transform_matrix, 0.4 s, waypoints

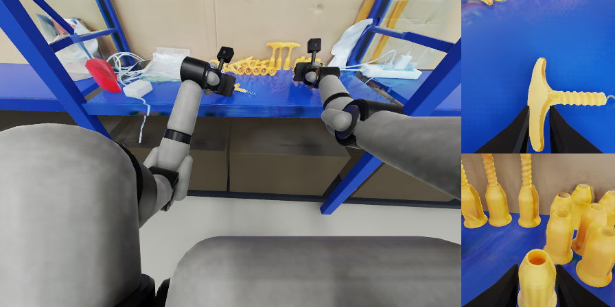R 834 -239 31, 97 6 -22, 7 -100 0, 29. L 684 62 15, 75 -44 -49, -51 -86 -1, 15. Base. Camera 64 62 279, 71 0 -71, 0 -100 0
right matrix: 0.217 0.066 0.974 0.834 0.014 -0.998 0.065 -0.239 0.976 0.000 -0.218 0.031; gripper: 0.029
left matrix: 0.414 -0.510 0.754 0.684 -0.259 -0.860 -0.440 0.062 0.873 -0.013 -0.488 0.015; gripper: 0.015
base: 0.000 0.000 0.000

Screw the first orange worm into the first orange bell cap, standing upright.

right matrix: 0.219 0.070 0.973 0.834 0.019 -0.998 0.068 -0.237 0.976 0.003 -0.220 0.032; gripper: 0.010
left matrix: 0.393 -0.517 0.760 0.685 -0.278 -0.855 -0.438 0.060 0.877 -0.039 -0.480 0.017; gripper: 0.000
base: 0.000 0.000 -0.001
